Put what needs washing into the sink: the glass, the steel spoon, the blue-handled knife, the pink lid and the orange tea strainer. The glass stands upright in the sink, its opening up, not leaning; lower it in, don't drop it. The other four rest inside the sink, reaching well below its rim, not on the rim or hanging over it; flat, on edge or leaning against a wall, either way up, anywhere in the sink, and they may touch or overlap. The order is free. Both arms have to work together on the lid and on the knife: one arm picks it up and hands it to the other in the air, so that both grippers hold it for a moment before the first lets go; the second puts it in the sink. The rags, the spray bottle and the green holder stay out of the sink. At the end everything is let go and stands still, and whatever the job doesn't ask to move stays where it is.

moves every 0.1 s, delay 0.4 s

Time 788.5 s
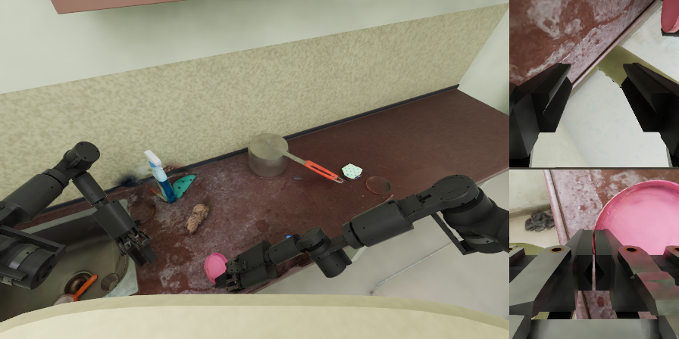C548 R472693309430571492485497599002e590588314 L425681321554568450578438501043e380606297 E500548

R498501498 L503499500
hold
hold
hold
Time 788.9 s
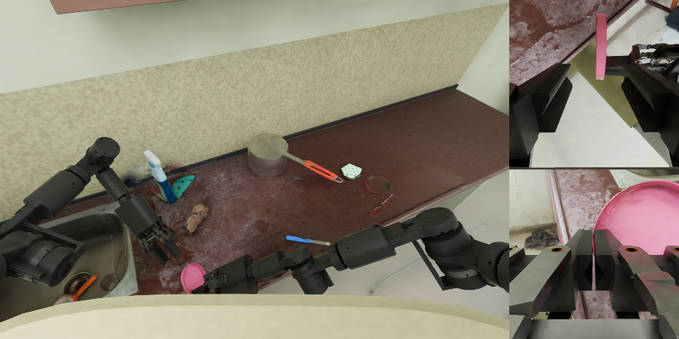C548 R458693301423563491483494598002e586601307 L442677322558563448577437510043e388607299 E500548

L505507495
L510513490
L514518485
L517520483501500499500
L517519484
L515518485
